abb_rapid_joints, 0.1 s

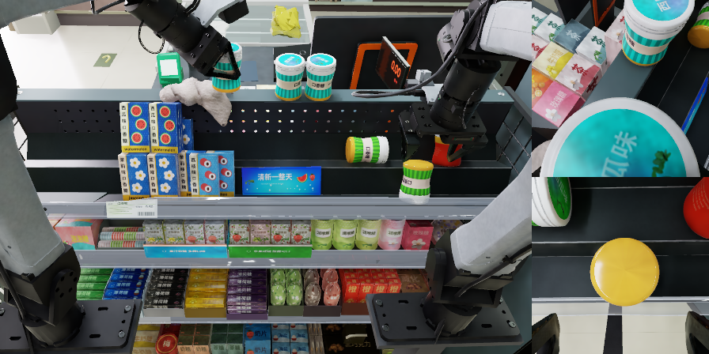R joints -7 77 59 -64 -1 -6, 244 -307 121, 13 0 -99, -3 -100 -1, 79. L joints -23 97 89 -47 24 28, 371 45 223, 32 -58 -75, -86 -51 3, 51. Camera -244 -3 551, 71 -3 -70, -3 -100 1
T_ROB_R: MoveAbsJ [-7.3,77.4,59.0,-64.1,-1.3,-5.7], vmax, fine, tool0;
T_ROB_R: g_MoveTo 78.9;
T_ROB_L: MoveAbsJ [-23.4,97.1,88.8,-46.9,23.9,27.8], vmax, fine, tool0;
T_ROB_L: g_MoveTo 50.8;

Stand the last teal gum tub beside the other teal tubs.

T_ROB_R: g_MoveTo 77.8;
T_ROB_L: MoveAbsJ [-23.4,96.9,90.1,-45.8,25.5,28.8], vmax, fine, tool0;
T_ROB_L: g_MoveTo 40.7;
